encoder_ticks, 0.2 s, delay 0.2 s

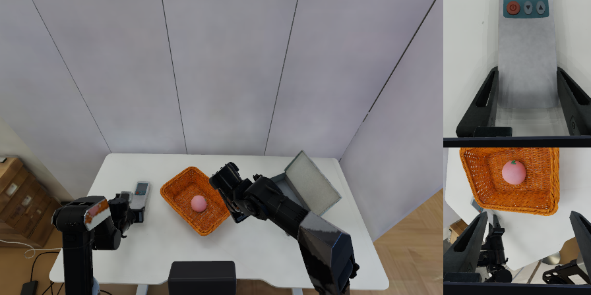R joints 47 115 -110 56 -10 101, 309 -46 258, 47 21 -86, -71 -49 -51, 87. L joints 0 132 -25 -68 0 0, 414 334 18, 78 0 -63, 0 -100 -1, 57. Camera -60 -27 898, 69 1 -73, 1 -100 0
2581,3358,795,2690,1929,3201,87,2049,3551,1762,1271,2043,2046,57

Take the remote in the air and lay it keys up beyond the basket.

2581,3358,795,2690,1929,3201,88,2049,3560,1763,1278,2041,2043,80
